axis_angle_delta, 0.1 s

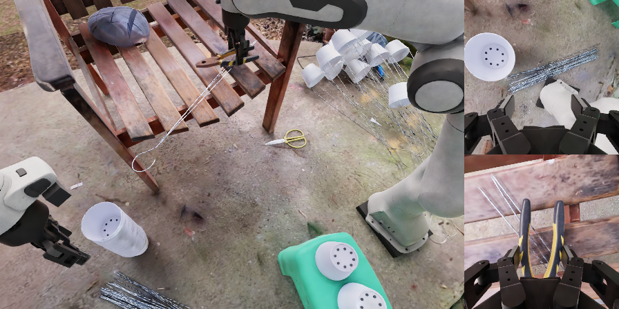R 581 -143 431, -1 0 -100, -100 10 1, 53. L 231 395 442, -24 -10 -97, -88 -41 26, 73. Camera 18 156 969, 42 -22 -88, -45 -89 0

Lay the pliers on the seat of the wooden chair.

right position: 0.6 -0.4 0.1; rotation: -0.75 -0.64 -0.14 0.4; gripper: 3.5
left rotation: 0.25 0.96 -0.13 0.1; gripper: 7.3
